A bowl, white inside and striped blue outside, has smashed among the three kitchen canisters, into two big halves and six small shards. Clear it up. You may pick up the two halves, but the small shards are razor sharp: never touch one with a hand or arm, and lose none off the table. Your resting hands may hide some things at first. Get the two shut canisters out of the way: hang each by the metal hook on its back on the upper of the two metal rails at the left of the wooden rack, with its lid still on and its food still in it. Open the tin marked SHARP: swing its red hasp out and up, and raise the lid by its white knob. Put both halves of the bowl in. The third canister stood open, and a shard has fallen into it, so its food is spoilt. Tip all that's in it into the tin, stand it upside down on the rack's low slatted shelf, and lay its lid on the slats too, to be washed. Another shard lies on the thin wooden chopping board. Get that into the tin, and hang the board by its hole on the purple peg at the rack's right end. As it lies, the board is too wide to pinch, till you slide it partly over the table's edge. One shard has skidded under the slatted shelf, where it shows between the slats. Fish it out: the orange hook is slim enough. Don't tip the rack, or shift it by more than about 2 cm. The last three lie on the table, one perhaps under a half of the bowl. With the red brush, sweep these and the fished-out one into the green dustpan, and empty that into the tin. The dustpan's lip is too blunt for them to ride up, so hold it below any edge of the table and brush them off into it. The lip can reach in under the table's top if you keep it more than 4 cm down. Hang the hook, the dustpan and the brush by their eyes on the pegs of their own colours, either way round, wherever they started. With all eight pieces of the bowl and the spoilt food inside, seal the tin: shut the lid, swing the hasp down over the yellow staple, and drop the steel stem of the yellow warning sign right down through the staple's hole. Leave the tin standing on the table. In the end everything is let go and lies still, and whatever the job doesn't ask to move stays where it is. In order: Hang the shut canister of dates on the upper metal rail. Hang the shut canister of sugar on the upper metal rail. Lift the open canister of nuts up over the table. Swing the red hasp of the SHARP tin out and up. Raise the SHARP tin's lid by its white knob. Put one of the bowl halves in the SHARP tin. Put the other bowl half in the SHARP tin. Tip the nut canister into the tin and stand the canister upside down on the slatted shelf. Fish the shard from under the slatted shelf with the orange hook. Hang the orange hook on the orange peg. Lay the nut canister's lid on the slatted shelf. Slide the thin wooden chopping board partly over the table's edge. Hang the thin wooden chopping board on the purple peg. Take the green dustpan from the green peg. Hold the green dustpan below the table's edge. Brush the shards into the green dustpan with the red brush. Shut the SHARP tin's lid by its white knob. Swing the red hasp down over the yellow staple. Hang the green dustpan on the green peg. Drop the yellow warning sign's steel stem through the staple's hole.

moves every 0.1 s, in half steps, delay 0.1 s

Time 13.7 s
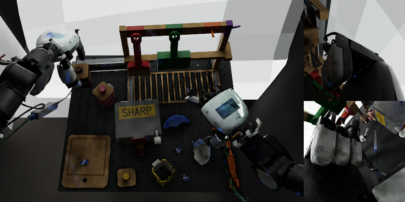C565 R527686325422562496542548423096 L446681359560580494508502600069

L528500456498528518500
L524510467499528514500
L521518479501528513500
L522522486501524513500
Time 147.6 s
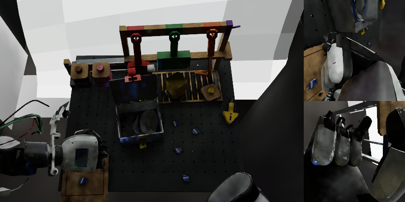C565 R458714270492501600499400500027 L449705309497600497600503501066

R502500517 L502486514506500497500
R500500518 L502486514507498496500
R500500518 L502486514507498496500
R502500514 L501488513506498497500
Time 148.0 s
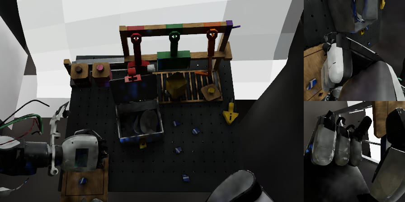C565 R458714273492500600500400500027 L450705309498600497600502501066

R502500509 L499488511
L499488514506500497500
L499488514506500497500
L499488514506500497500
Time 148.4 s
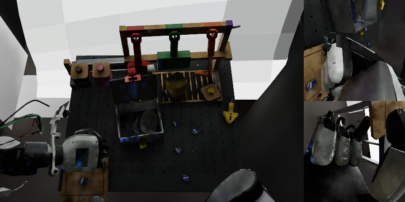C565 R458714274492500600499400500027 L450705309498600497600502501066

L499486514506500497500
L498486513506500497500
L499486514506498497500
L499488514506498497500
L501488513506500497500
L501488513506500497500
L501486513506500497500
L499486514506498497500
L499486514506498497500
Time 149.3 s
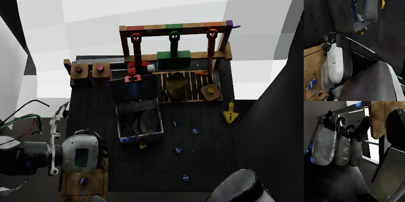C565 R458714274492500600499400500027 L450705309498600497600502500066

R500500500500500500471 L499488514506500497500
R500500500500500500471 L499488514506500497500
R500500500500500500484 L502488514506498497500
L502486514506498497500
